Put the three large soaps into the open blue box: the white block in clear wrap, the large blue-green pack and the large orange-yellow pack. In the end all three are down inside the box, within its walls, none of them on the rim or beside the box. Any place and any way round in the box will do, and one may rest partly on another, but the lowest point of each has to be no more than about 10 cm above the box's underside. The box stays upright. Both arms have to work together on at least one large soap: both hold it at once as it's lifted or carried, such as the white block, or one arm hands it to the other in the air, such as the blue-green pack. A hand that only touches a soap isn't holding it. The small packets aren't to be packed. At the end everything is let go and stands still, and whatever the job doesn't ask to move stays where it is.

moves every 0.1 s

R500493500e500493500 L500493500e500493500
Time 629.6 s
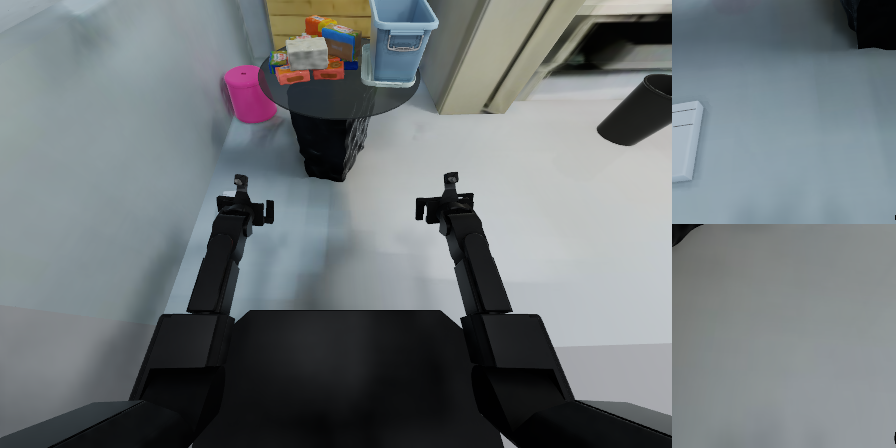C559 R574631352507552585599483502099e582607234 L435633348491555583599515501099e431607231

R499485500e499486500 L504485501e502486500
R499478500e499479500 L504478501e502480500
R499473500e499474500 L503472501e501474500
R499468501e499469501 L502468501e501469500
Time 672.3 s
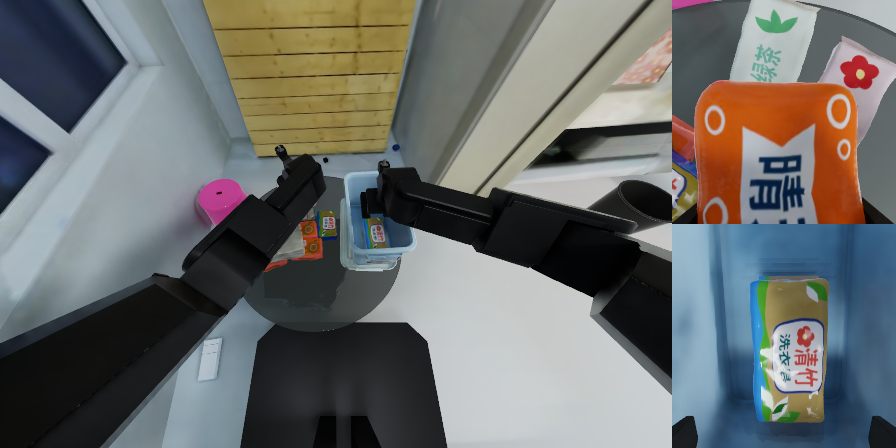C559 R530626334498598519600501507076e594569293 L465638366475587542581495559059e444588283

R502467502502497502500 L508478501510515500490
R502468500500497503500 L512478498510519500490
R502477500499497507500e515485500 L512478495512520500490
R499484506501497510500e516493495 L511479494511519500490
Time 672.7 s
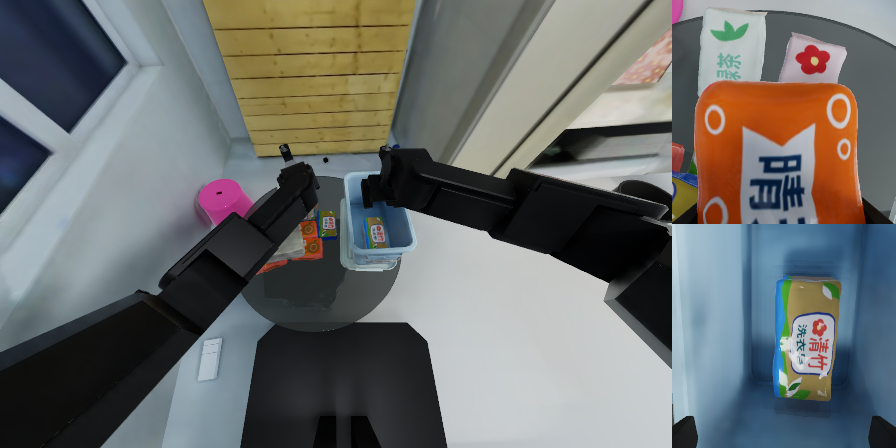C559 R528616334490598518599508512076e598563295 L470634363488583555592489537059e436591277

R502489506500498511506 L512479493511519499490
R500493503498498512506 L514477494511520499490
R501497501498498511506 L514478492511519498490
R501499499497498511500 L514479492510519498490
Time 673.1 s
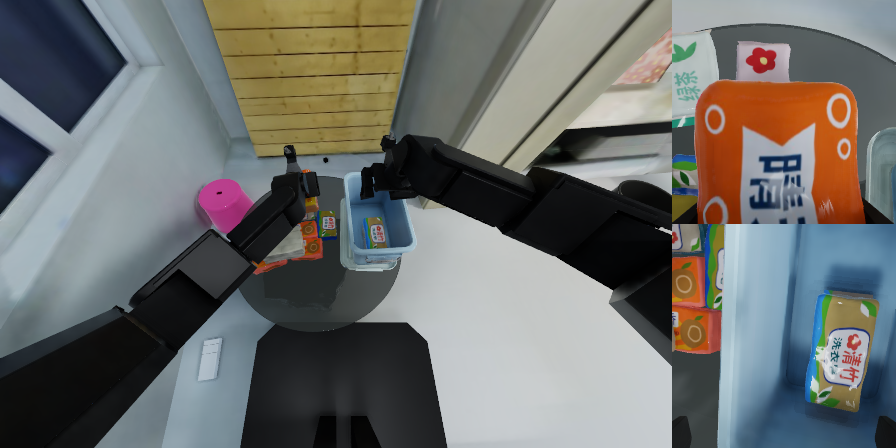C559 R524611336472595516595525518082e602564292 L474629359505576564598485510059e426593270

R502498502497498511500 L514480491510519499490
R504498504497498511500 L513479491511519499490
R506500505497499510505 L513480490510519498490
R507502506497500509505 L513480490510518498490
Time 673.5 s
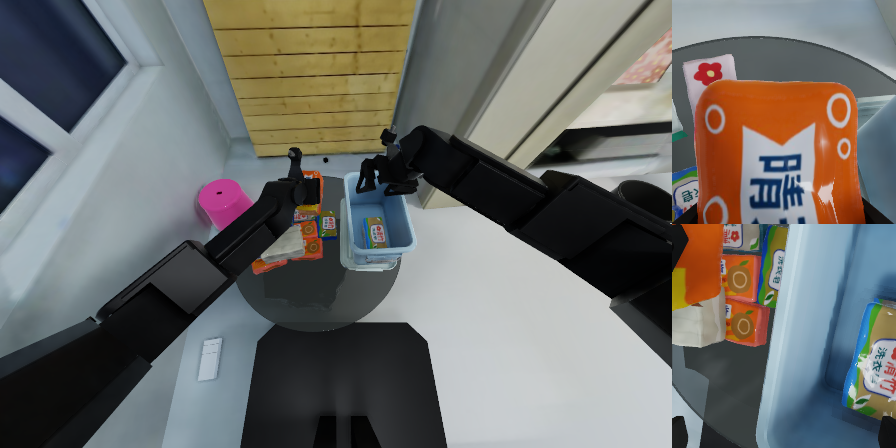C559 R521606337455588511587542524085e604566288 L480625354523569568597485483059e418591265

R506502505497500510505 L513480491510518499490
R505502505496500510500 L514480490510519498490
R507502505496500509500 L514480489509519498490
R506502506497499510500 L512481489509518499490
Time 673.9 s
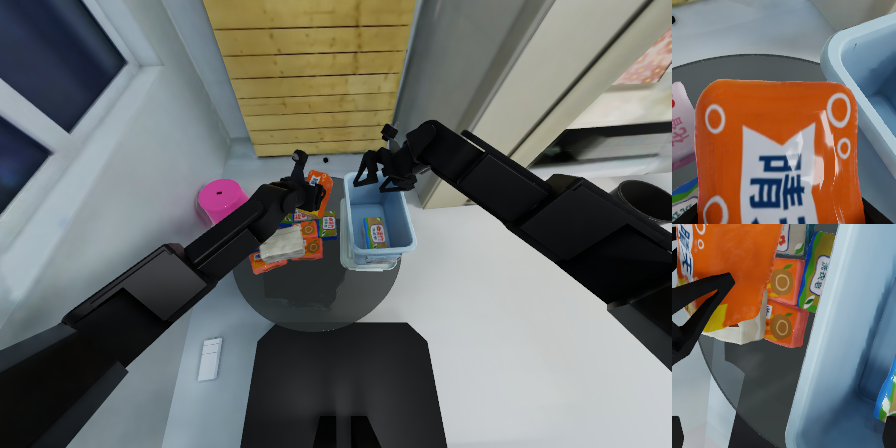C559 R518603338440580505578556528088e606568286 L485621349541562566589487457059e410588263

R505502505496499510505 L513481490510519498490
R506504505496500510505 L513478491510519498490
R504502506496499510506 L512477493510518498490
R503502505496499510500 L512474494510518497490e489488506
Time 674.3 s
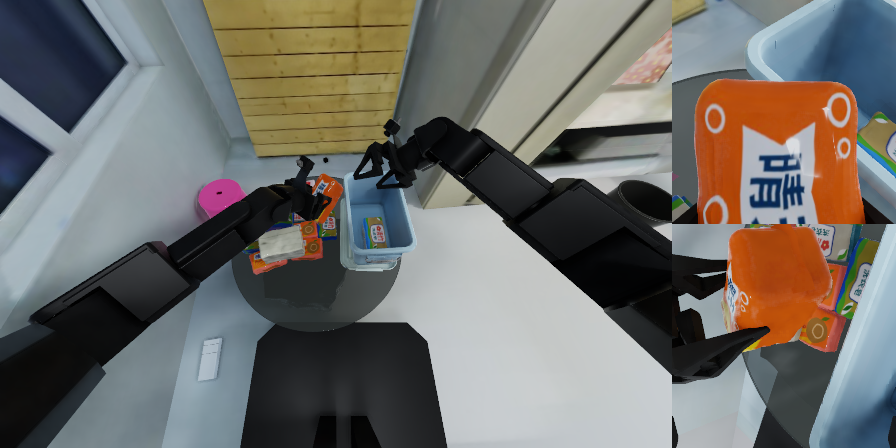C559 R517600340428570500566569530094e606570284 L490618343559556558574490434059e405584263

R502503506496499509500 L512476495509517498490
R499504503496499508500 L509479498509513498490
R498505502496500507500 L504481502508510498490
R501506501497500504500 L500488504505505499490
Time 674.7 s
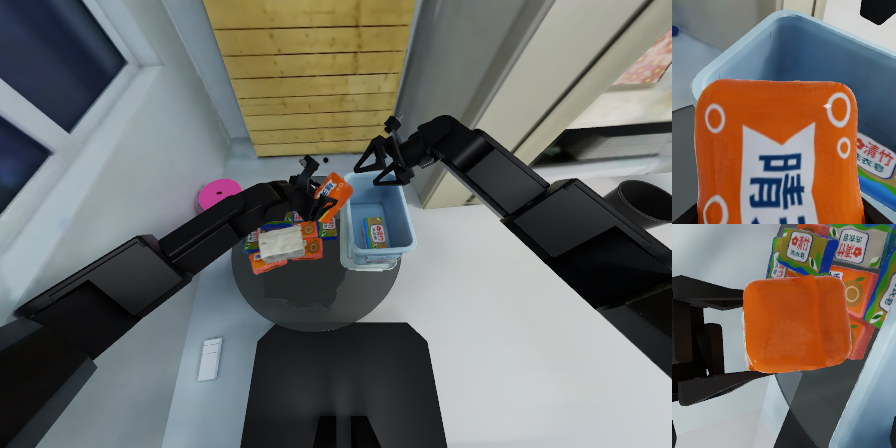C559 R516598341421561496558576530095e605571284 L495613339570550551561494421059e403581265

R502507501498500503505 L499491504504504500490
R501505501498500504505 L502491502505506500490
R500505500497500504500 L503487502506507499490
R500506500497500504500 L502488503505507499490
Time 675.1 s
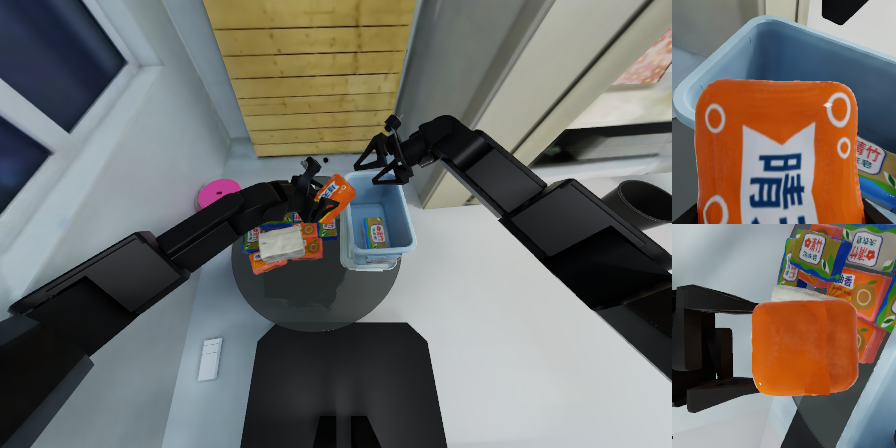C559 R516597342418557494553579530098e604572284 L497612337574549546554496416059e402579266

R500506500497500504500 L501488503505507499490
R501506500497500503500 L500490505505504499490
R502507500 L498492506504501500490
R502508500e502499500 L498493506
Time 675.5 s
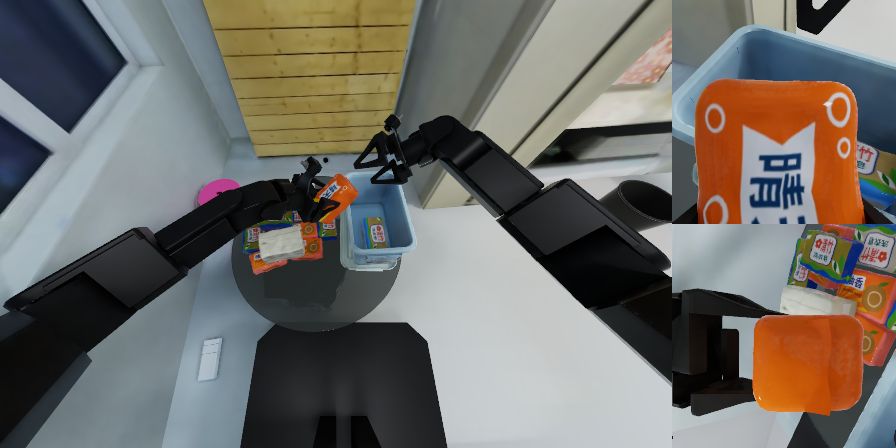C559 R515597342416554493549582530098e604573284 L497611337577547543550499413059e401578267

R502507499e502499499 L498493505
R504509498 L498492506
R504507500 L498492506
R503505500 L498493505
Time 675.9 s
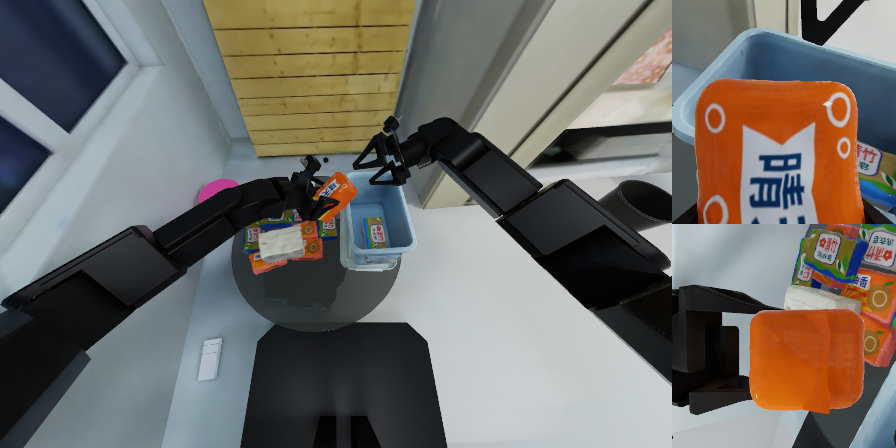C559 R515597342415553492549582529098e604573284 L497610338577547544550500413059e401578267

R503504500 L500497502
R502503500 L500499500
R502504500
R502503499
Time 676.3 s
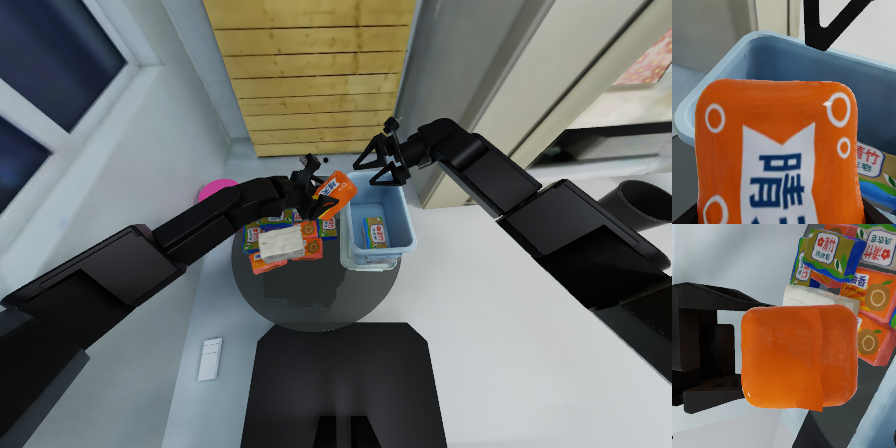C559 R515598342416553492549582529099e604573284 L497610338577547544550500413059e401577268

R502502499
R501501500
R500501499
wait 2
R493506499
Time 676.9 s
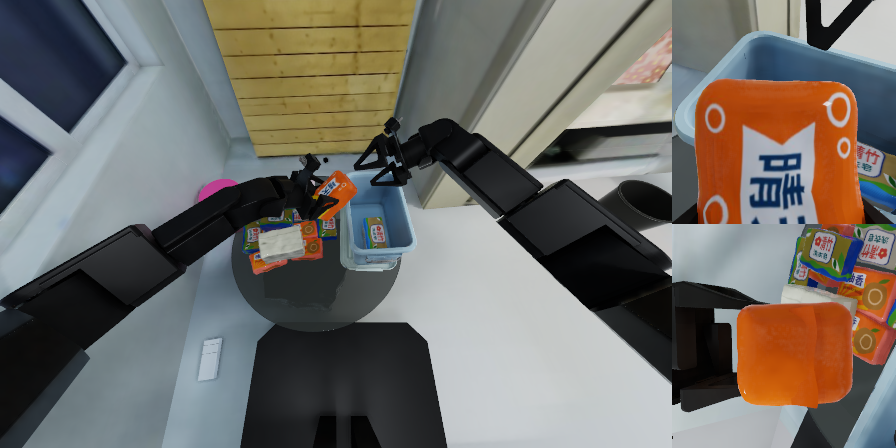C559 R515598342416554493550582528099e603573284 L497610338577547544550500413059e401577268

R487510498501500501500
R476519497
R466524495
R472517494498498501500
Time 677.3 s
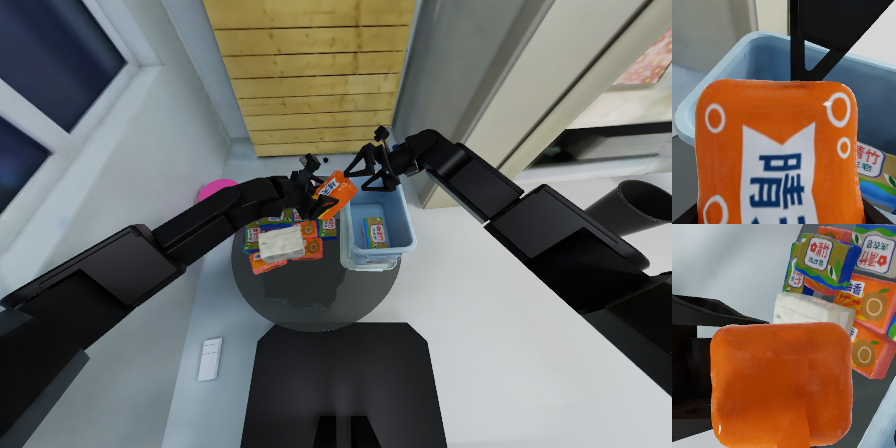C559 R508604342416554493550582529099e599575284 L497610338577547544550500413059e401577268

R476515495
R476517499
R474519497
R474516494
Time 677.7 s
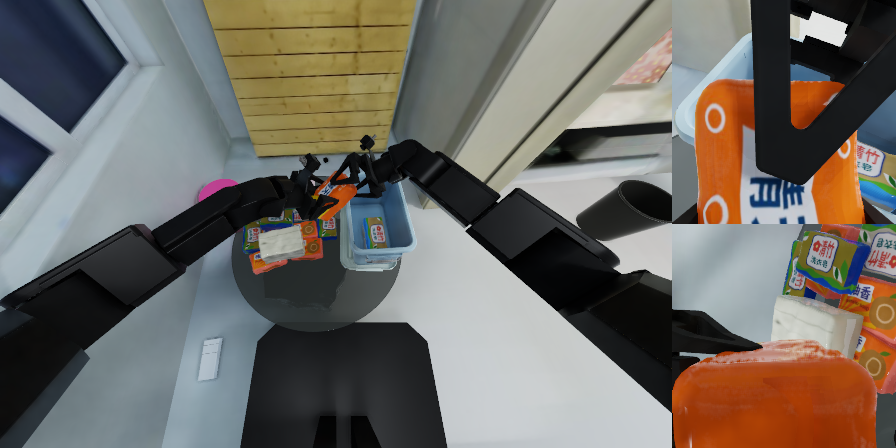C559 R501610341416554493550582529099e594578286 L497610338577547544550500413059e401577268

R485510497
R492505499
R494502499
R493502498
R493502498
R493502498
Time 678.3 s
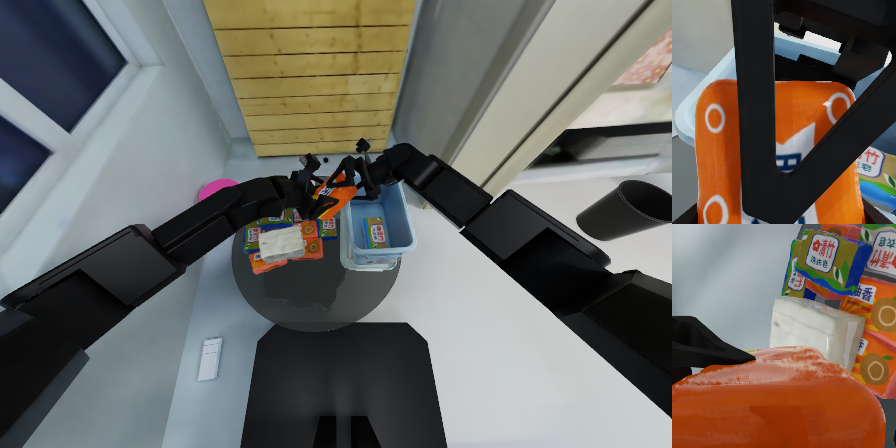C559 R499612341416554493550582529099e592579286 L497610338577546544550500413059e401577268

R493502498500499501460
R494501498500499501460
R495501498499500501464
R499503499499501500481
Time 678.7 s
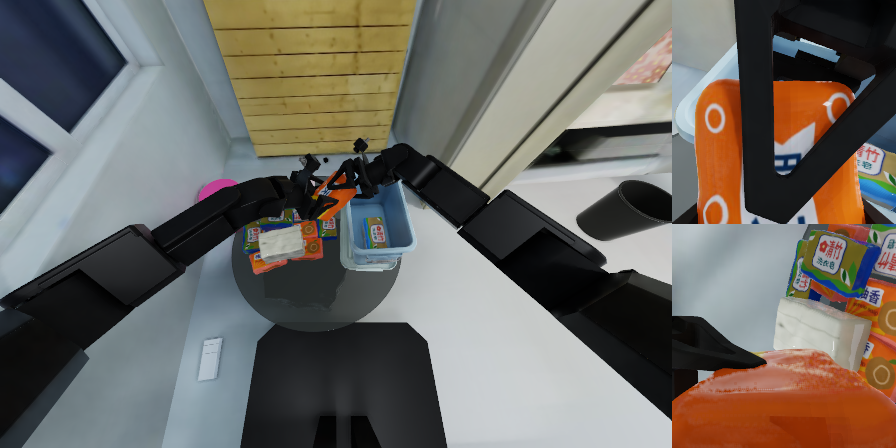C559 R498611341415553493549582530070e591579286 L496610338576547544550501413059e401577268

R500503499499500500481
R500502499499500500481
R500502499 L501500501500500499527
R499502500 L501500501500500499527
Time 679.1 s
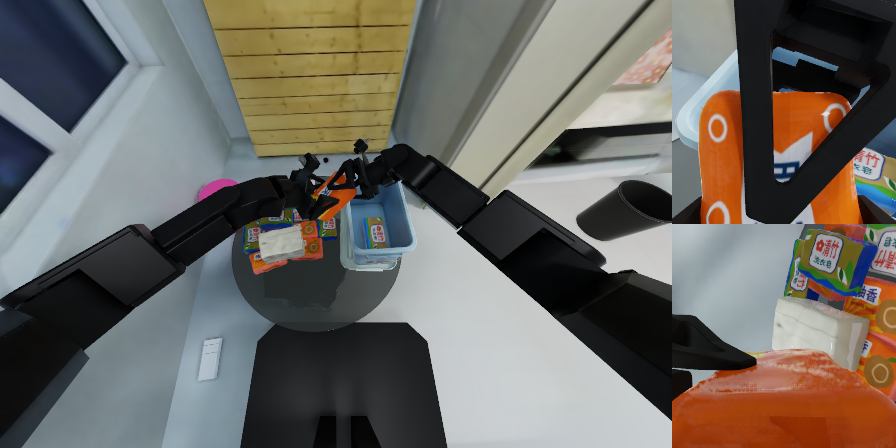C559 R498613340416554492550582528070e591579286 L497608339577544545550501413072e401577268

L499503500499500501523
R497491503503499501490 L498511497497500502505
R497485506504499502490 L499512496497500502500
R497486505503499502490 L499510497
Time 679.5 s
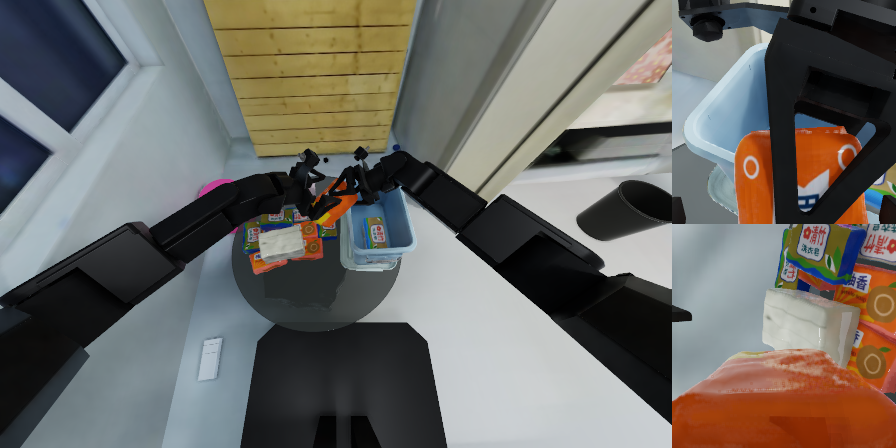C559 R499616339417555491551582526070e591580285 L497607339577545545550502413085e400577268

R497488504503500501490 L499507498
R497492502 L488499492499500500510
R498496500 L476493485499500501510
L476493487500500502507
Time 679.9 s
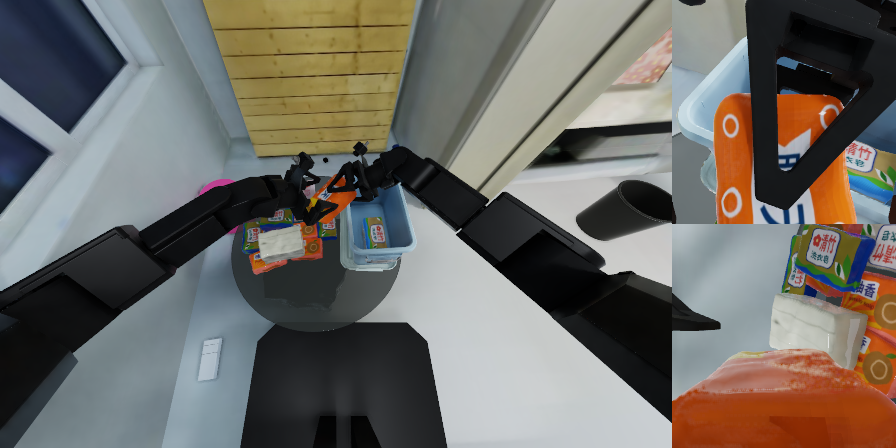C559 R498613340416554492550582528070e591579286 L492607336577547544550500413094e397575265

R509489506 L474494490500501504507
R517478510 L474495489498502506506
R521472514502502496490 L468505488496503512500
R524474516504505492490 L463514492495503516500
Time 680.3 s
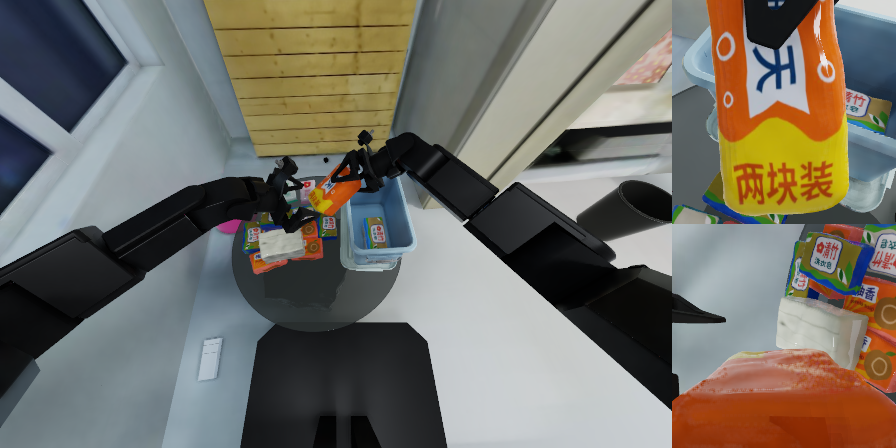C559 R502606343418557494553580527070e593576288 L482609331572558538547501412099e390569262

R521480512505506487490e513486505 L468517495494504517500
R517483509505506484490e509485507 L469520495494505518500
R514484508505506484490 L467523495493504518500
R516487510507505483490 L463526495493503519500
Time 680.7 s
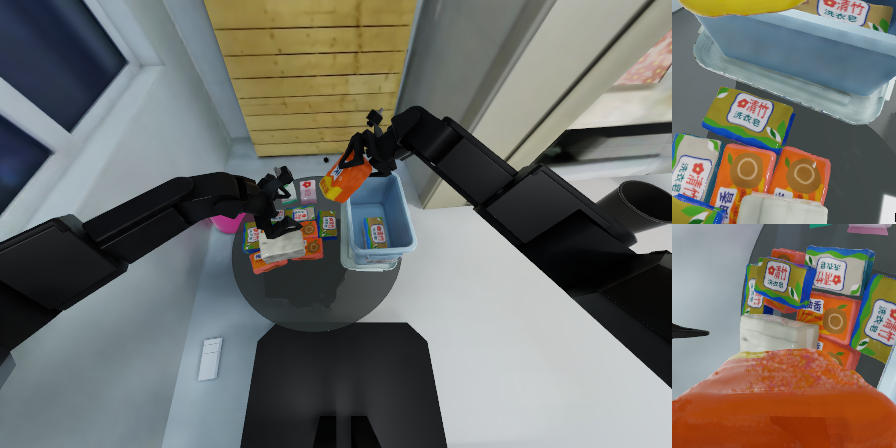C559 R507599348432573506572565526070e595570292 L471616326559576526539502408099e387563263

R519497510506506482490 L463525496493504519500
R522505509504507482490 L464524496493504519500
R523508509504506482490 L463523497494503519500e499494504
R524509511504506481490 L463524495493503519500e500496504
